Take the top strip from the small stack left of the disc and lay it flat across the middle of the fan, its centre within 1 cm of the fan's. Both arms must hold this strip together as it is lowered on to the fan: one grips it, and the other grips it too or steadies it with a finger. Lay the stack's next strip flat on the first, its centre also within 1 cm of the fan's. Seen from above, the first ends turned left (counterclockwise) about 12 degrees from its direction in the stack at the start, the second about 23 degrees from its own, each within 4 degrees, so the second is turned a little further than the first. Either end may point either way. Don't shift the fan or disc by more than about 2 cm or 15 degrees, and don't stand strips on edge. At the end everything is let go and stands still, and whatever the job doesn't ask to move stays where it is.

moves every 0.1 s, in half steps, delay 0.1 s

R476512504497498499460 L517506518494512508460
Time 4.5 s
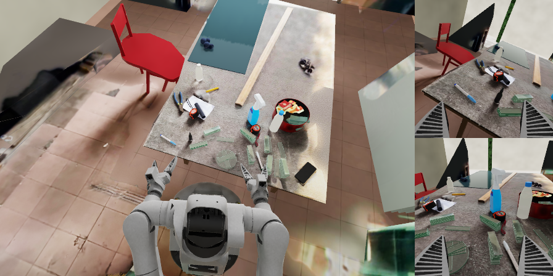C558 R569780378502537593600501498119e544736217 L447780386507537593594467506119e449737222

R452524508496496499460 L531514534487524517460
R438532510494494500460 L535508541487528517460e413610586
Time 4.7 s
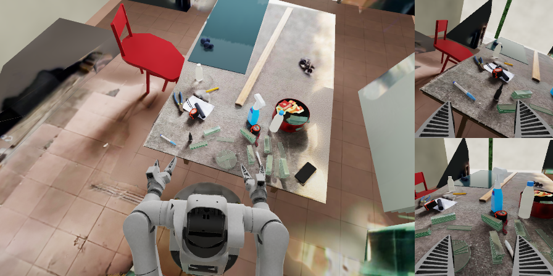C558 R565782379500538593600501499075e545737218 L449783388512543589596473500075e443744228

R437532513493494498460 L533500542491524516469e415600598
R445528512495494497460 L529500537494522515478
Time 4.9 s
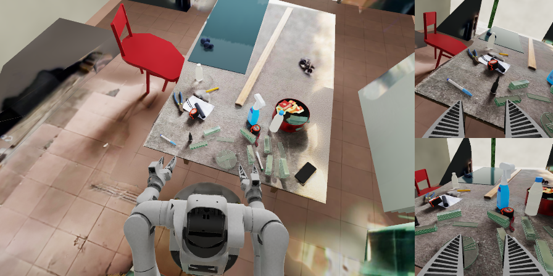C558 R559784380499540592600501501054e546738218 L451784390516547587597476495057e437752234

R446530514496494499460 L529502535494520513500
R442534515495496497474 L529506535490522514500
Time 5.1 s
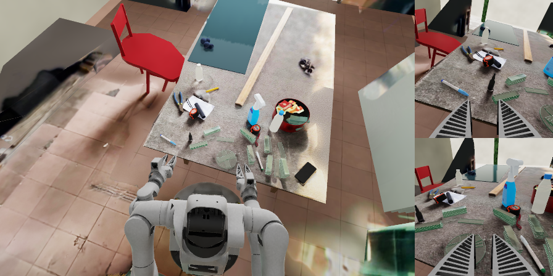C558 R554787381497541591600501503016e547740219 L454784393520550584597481488042e431760244

R446532516495496497495 L524504534492520513500
R446532516496494499500 L525502536492520513500e373498604
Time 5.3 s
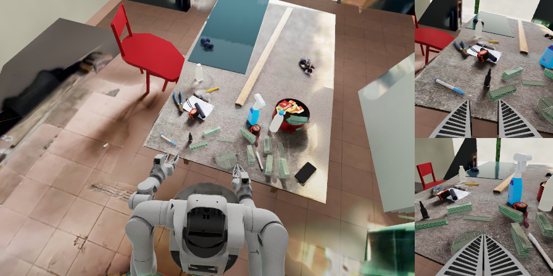C558 R546792383496543590600500505000e547744221 L458786397525555580597485480043e424766256

R443536519495494497500 L520512533489520516500e340466620
R447534518495496497500 L513518533486522520500e332446635
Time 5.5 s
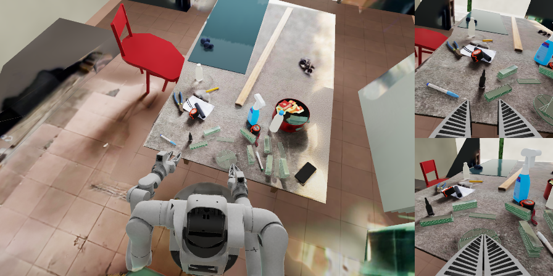C558 R542794384494545589600500506000e547746223 L461786399527556578596486477043e418767262

R450534521495496497500 L511520539484526522500e341434655
R450538526493494498500 L508518544485528524500e360424668
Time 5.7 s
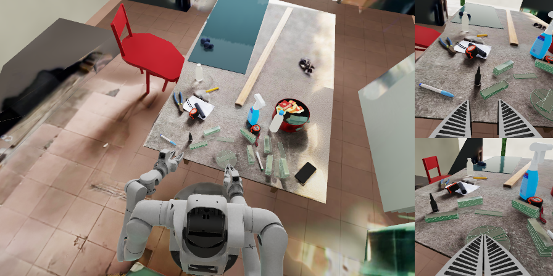C558 R536798385493546588600500508000e547750226 L464788400530560574595488471043e407764271

R454536526496494499500 L505514545487524525500e392422655
R457538529496496499500 L500510549491520524500e425422635
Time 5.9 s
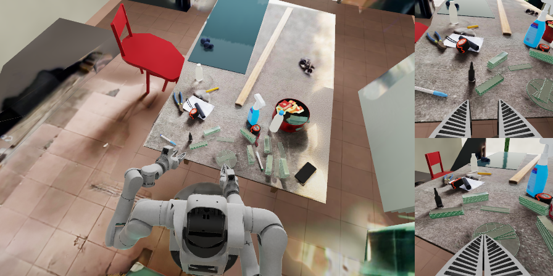C558 R531802387491549587599500510000e545753229 L467791403533566567592492462043e396758285

R458546531495496497500 L508508544491520518500
R464542531495496497500 L507506540492518515500
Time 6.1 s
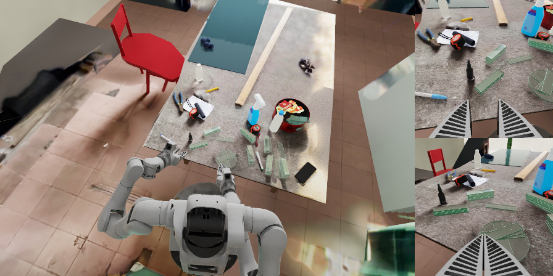C558 R526806390490550586599500512000e544757233 L468793406534571562589496455043e389751298

R474542534 L512510542491522518500e470412611
R480544541497498499500 L524514545487526519500e480400627
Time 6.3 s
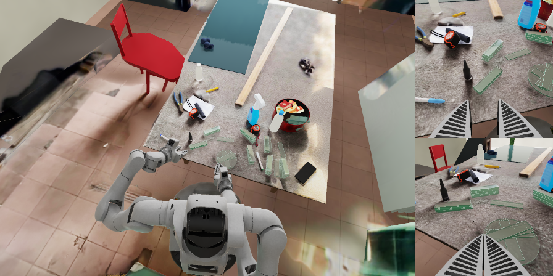C558 R523811393489552585599500513000e543760237 L471795408535576556586499448043e387745309

R488524527 L514506561490526520500
R498504513 L516500566493526522500
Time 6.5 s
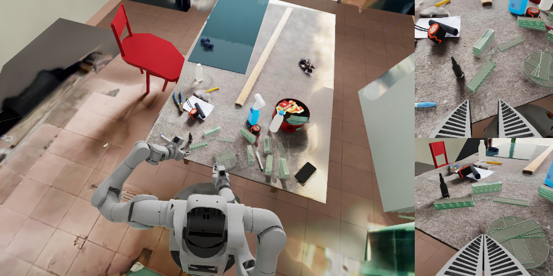C558 R520815397489553584599499514000e541762241 L475800412534583545578501438043e386734325

L521502563492528520500e526396626
L517494570492526520500e535384621
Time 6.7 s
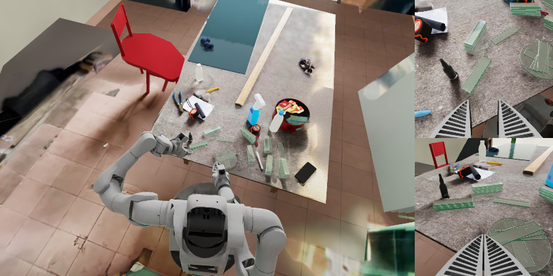C558 R520815397489552584599499514000e541763242 L478805414533588535570502429043e389726338

L518486578494526519500
L527484580496528518500
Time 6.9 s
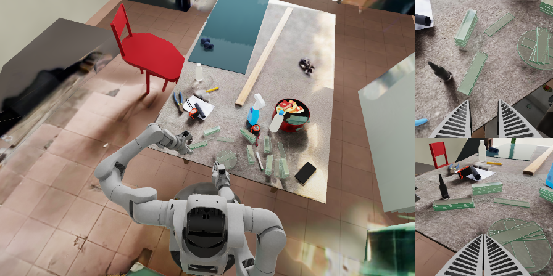C558 R520815397489552584599499514000e541763242 L479807417530591529565503424043e392718346

L536494564491528518500
L540496562491528516500
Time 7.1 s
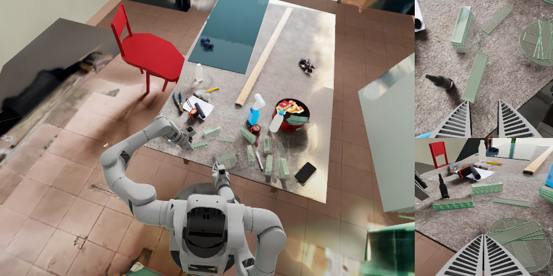C558 R521815397489553584599499514000e541763242 L481809422526594522556504417043e400711357

L541502552490528514500
L537498547494524513500e600422557
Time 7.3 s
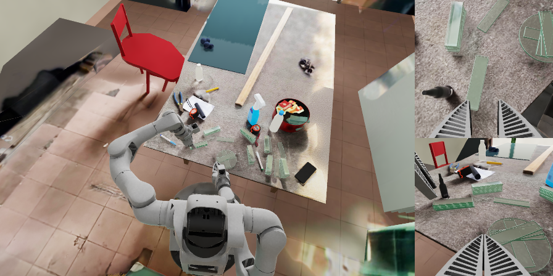C558 R521815397489553584599499514000e541763242 L483812426521597514548502412043e409704365

L533494542495518510500e592434541
L522484535499510504500
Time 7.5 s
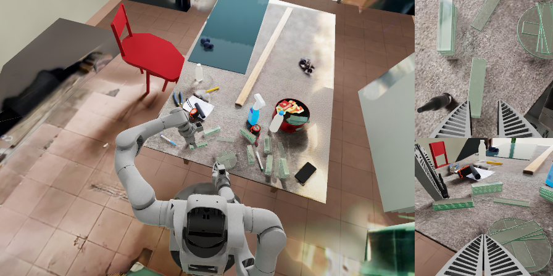C558 R521815397489553584599499514000e541763242 L486814430517598508540501408043e420697371

L518492523501508502500
L511508515499506503500
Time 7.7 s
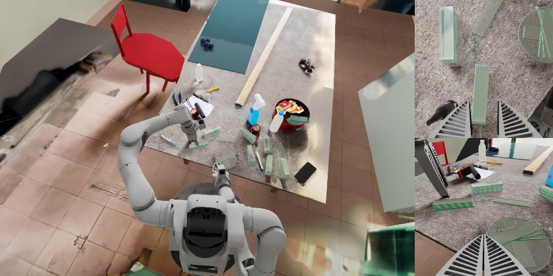C558 R521815397489553584599499514000e541763242 L488813432517598508538501407043e424694372

L513508514499506503500
L511506513499506504500e541482509
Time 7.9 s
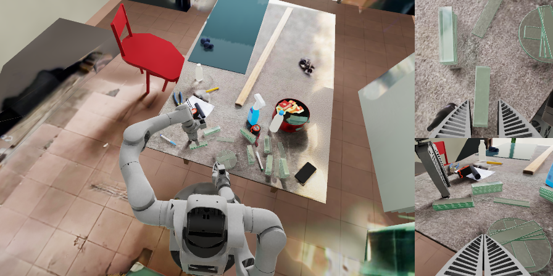C558 R521815397489553584599499514000e541763242 L489814433516599507536501407043e428693373

L510504511499506503500e539482508
L513498514
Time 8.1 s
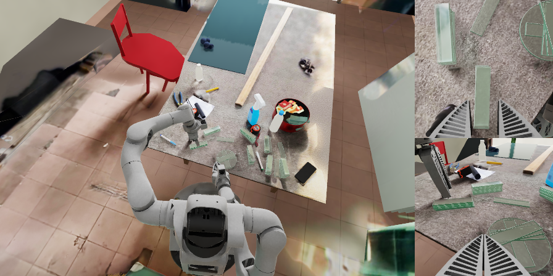C558 R521815397489553584599499514000e541763242 L489815434514599506534500406043e431693374

L510502509499504503500
L507506508
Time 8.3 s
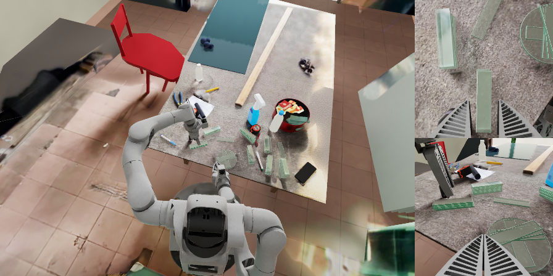C558 R521815397489553584599499514000e541763242 L490815435514599505533500406043e433692375

L510504509499504503500
L504502505
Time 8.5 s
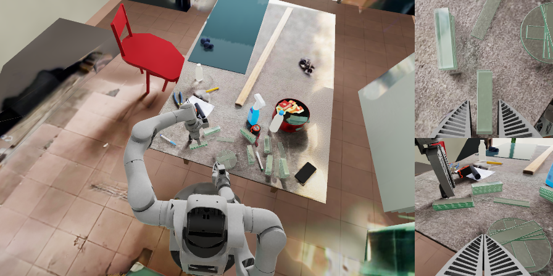C558 R521815397489553584599499514000e541763242 L491815436513599504532500405043e436692375

hold
hold
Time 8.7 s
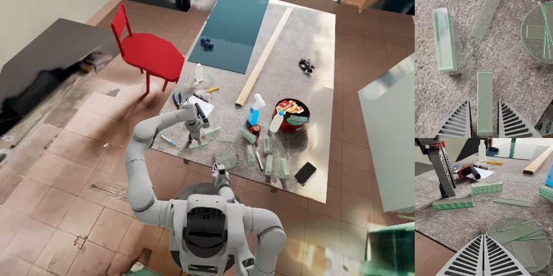C558 R521815397489553584599499514000e541763242 L491816436513599504532499405043e438692375

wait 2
L500514500
L499524498
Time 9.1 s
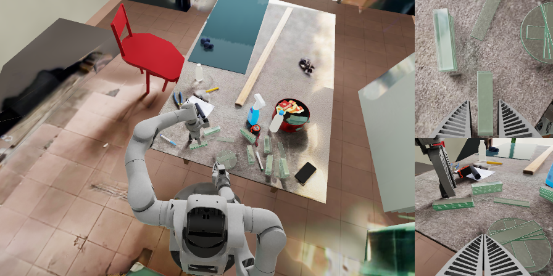C558 R521815397489553584599499514000e541763242 L491816436513599504531500405043e438692375

L498526494
L499522496
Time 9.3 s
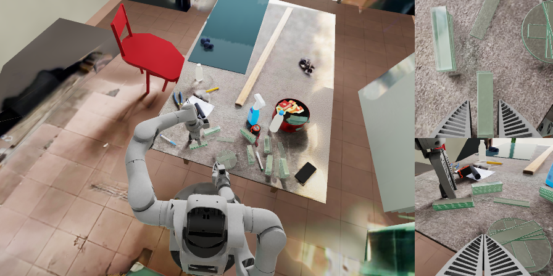C558 R521815397489553584599499514000e541763242 L491818436513599504531500405043e438693375

L501518496
L499516498
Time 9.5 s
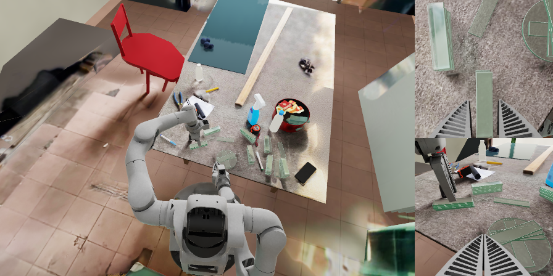C558 R521815397489553584599499514000e541763242 L491820435513599504531500405043e438694375

L501514497
L500512500
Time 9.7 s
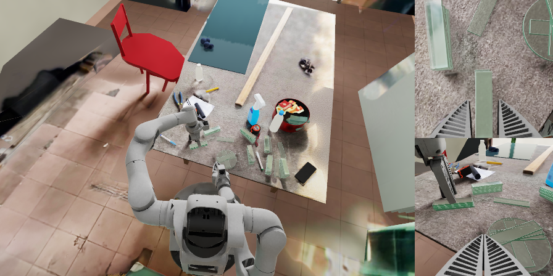C558 R521815397489553584599499514000e541763242 L491821435513599504531500405043e438695375

L501512502
L501510502
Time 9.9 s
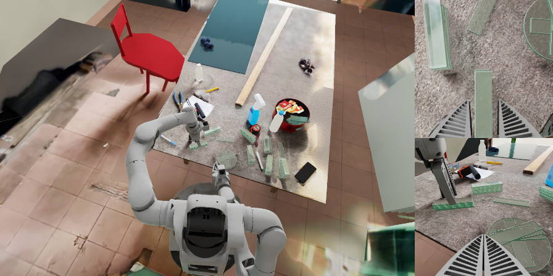C558 R521815397489553584599499514000e541763242 L491822435513599504531500405043e438695375

L500508500
L500504500
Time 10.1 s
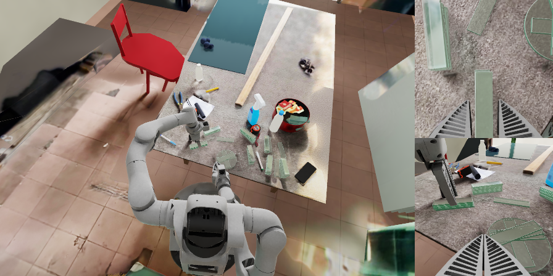C558 R521815397489553584599499514000e541763242 L491823435513599504531500405043e438696376

hold
hold
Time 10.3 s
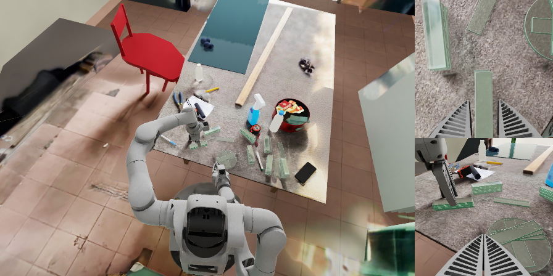C558 R521815397489553584599499514000e541763242 L491823435513599504531500405043e438696376

L498502501502502499473
L500502500500502500473
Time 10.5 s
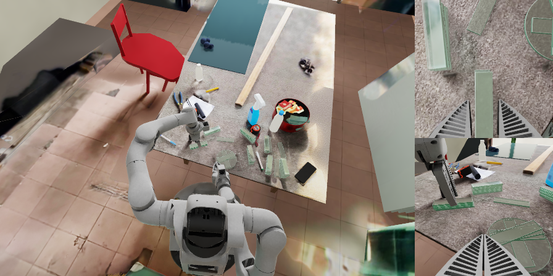C558 R521815397489553584599499514000e541763242 L491823435513599504531500405036e438696376

L499502498500500500488
L499500498500500500490
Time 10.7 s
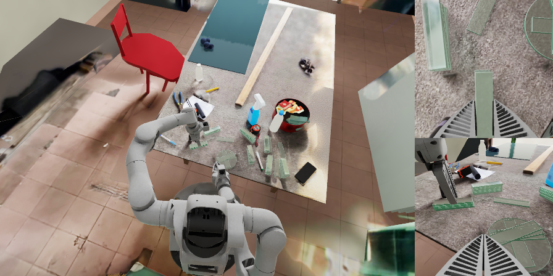C558 R521815397489553584599499514000e541763242 L491823435513599504531500405026e438696376

L499500498500500500490
L499500496500500500490
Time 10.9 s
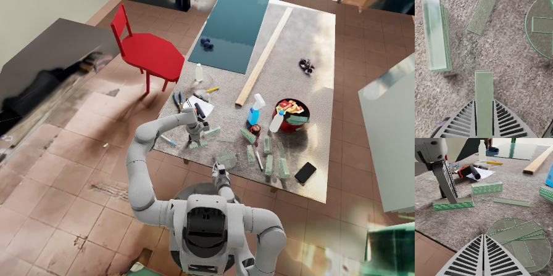C558 R521815397489553584599499514000e541763242 L491823436513599505530500405026e438696376

hold
hold
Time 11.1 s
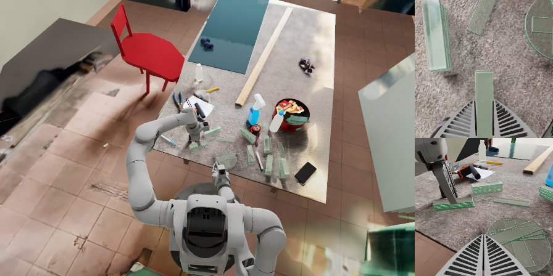C558 R521815397489553584599499514000e541763242 L491823435513599505530501405026e438696375

hold
hold
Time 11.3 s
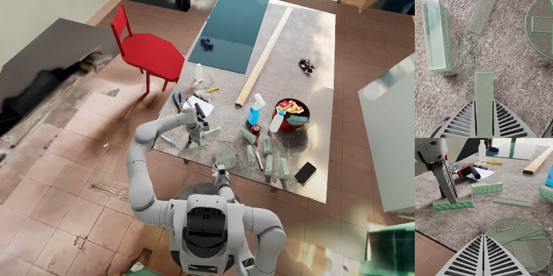C558 R521815397489553584599499514000e541763242 L491823435513599505530501405026e438696375

L508482493
L515462489
L539454483499496498490
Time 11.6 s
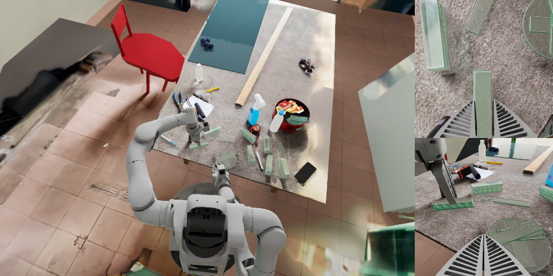C558 R521815397489553584599499514000e541763242 L492822434512599504530500405026e438695375

L554460478499494498490
L554470473500496500490
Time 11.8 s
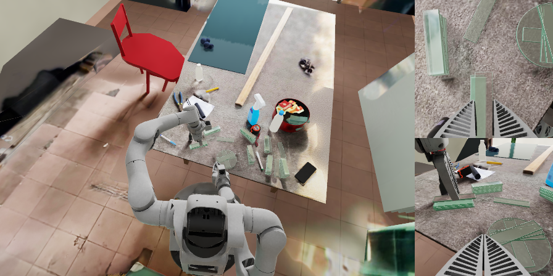C558 R521815397489553584599499514000e541763242 L496817433513599504533500405026e438693375

L557480468500494500490
L564486464500492500490
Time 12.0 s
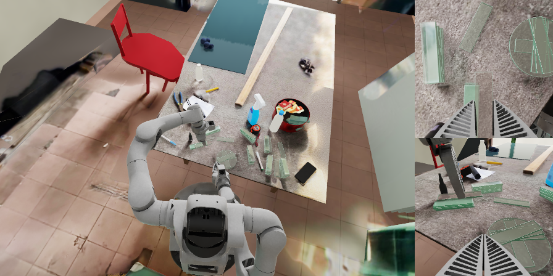C558 R521815397489553584599499514000e541763242 L501814430513599505535500406026e440693376

L566492459498492501490e540500501
L541498471e532486502
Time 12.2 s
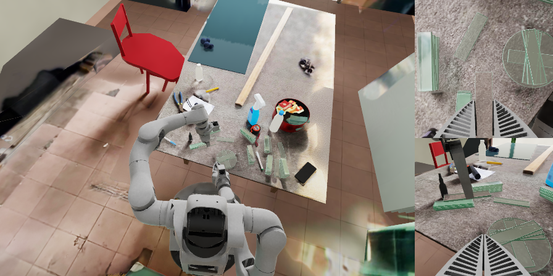C558 R521815397489553584599499514000e541763242 L508813426513599505538500407026e442694376

L539492485503494501490
L556490479502492499490
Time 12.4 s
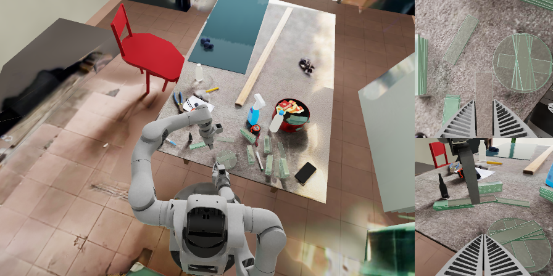C558 R521815397489553584599499514000e541763242 L512812424512599505540500408026e446694376

L566500459498492501490e546506499
L542502473
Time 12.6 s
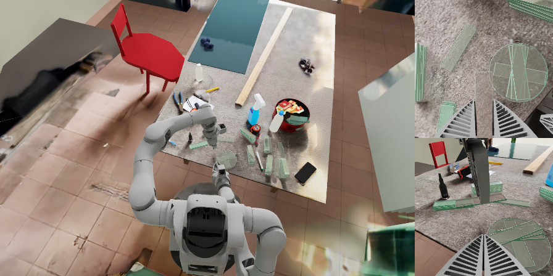C558 R521815397489553584599499514000e541763242 L518812421512599506543500410026e449695376

L541498484502496499490
L550500479501492497490
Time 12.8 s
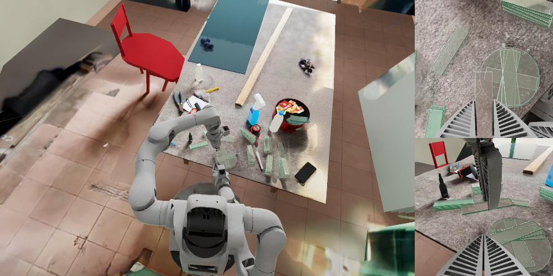C558 R521815397489553584599499514000e541763242 L522812419512599506544500410026e453695376

L554502473500492500490e542498494
L543504477e542488494
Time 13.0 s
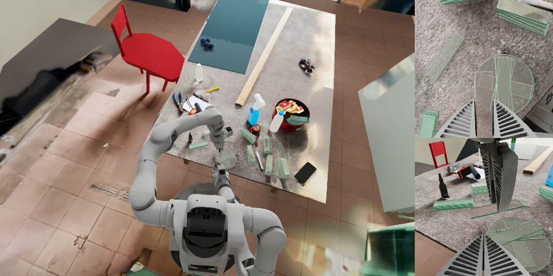C558 R521815397489553584599499514000e541763242 L527813415511599506548499412026e457695375

L530496494
L525496498501498497490
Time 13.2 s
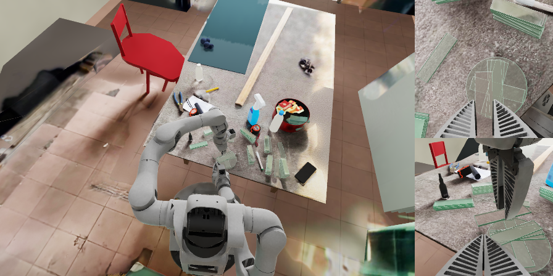C558 R521815397489553584599499514000e541763242 L530813414511599506548500412026e459695375

L523502494
L524504490e525478494
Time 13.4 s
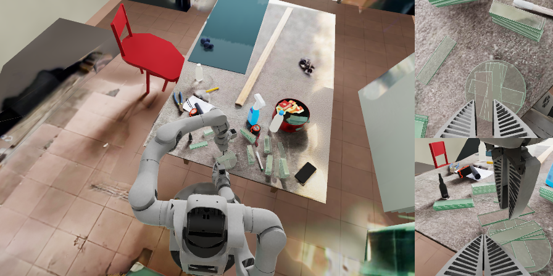C558 R521815397489553584599499514000e541763242 L531813414511599507548500413026e461694375

L522504490e527472493
L523490505
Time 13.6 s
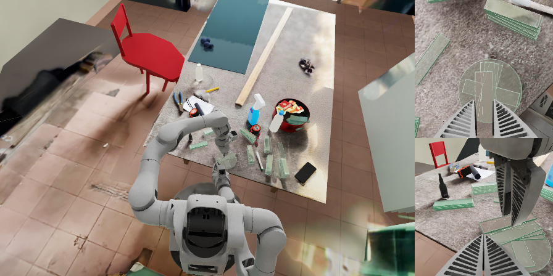C558 R521815397489553584599499514000e541763242 L533815411511599506549499413026e463693374

L521494499
L514500497500498500490
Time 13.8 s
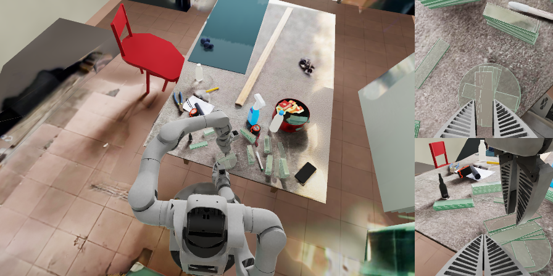C558 R521815397489553584599499514000e541763242 L535814412512599506549500413026e465692373

L514502497e523478492
L513502496e524474490
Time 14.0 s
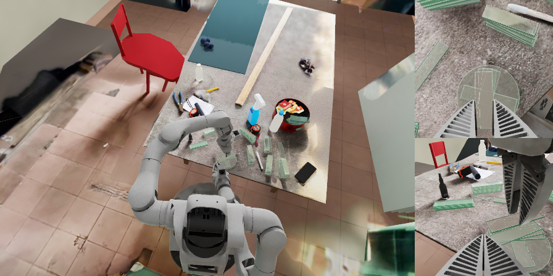C558 R521815397489553584599499514000e541763242 L535815411511599506549500413026e466691373

L518490504
L511494502
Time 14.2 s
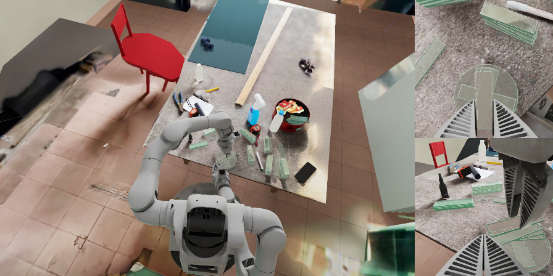C558 R521815397489553584599499514000e541763242 L536815411511599506549500413026e469689372

L504498501
L503498501
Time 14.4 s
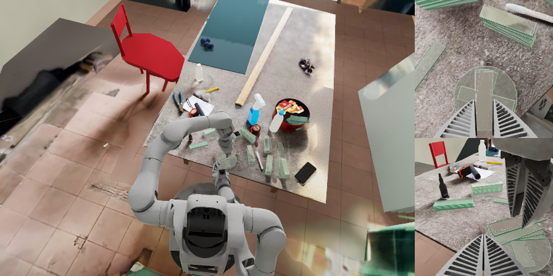C558 R521815397489553584599499514000e541763242 L537814411511599506549500413026e469689372

L503498503
L503498503
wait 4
R504498511 L501500497502498499490
R508496525 L503500495
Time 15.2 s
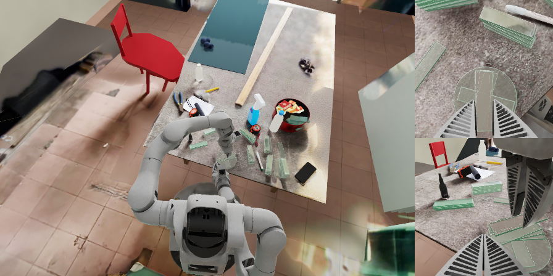C558 R521815397489553584599499514000e541763243 L537814411512599507550500413026e469689372

R515494525 L503500495
R519494519 L503500497e513484494
